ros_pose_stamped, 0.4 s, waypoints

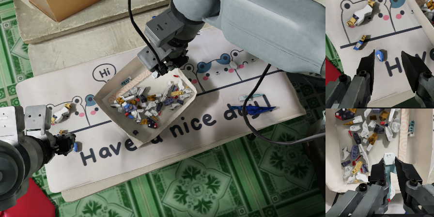R 499 12 83, -13 26 -96, 74 67 8, 14. L 341 208 87, 39 -14 -91, 4 -98 17, 34. Camera 131 -9 980, 30 1 -95, 2 -100 0
right_pose: {position: {x: 0.4986, y: 0.0121, z: 0.0830}, orientation: {x: -0.396, y: -0.906, z: -0.094, w: 0.113}}
right_gripper: {position: 0.0141}
left_pose: {position: {x: 0.3410, y: 0.2084, z: 0.0873}, orientation: {x: 0.977, y: 0.039, z: 0.195, w: 0.081}}
left_gripper: {position: 0.0340}

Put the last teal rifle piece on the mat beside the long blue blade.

right_pose: {position: {x: 0.5004, y: -0.1533, z: 0.0885}, orientation: {x: -0.508, y: -0.849, z: -0.105, w: 0.100}}
right_gripper: {position: 0.0000}
left_pose: {position: {x: 0.3985, y: 0.1058, z: 0.0964}, orientation: {x: 0.970, y: 0.205, z: 0.130, w: 0.001}}
left_gripper: {position: 0.0348}
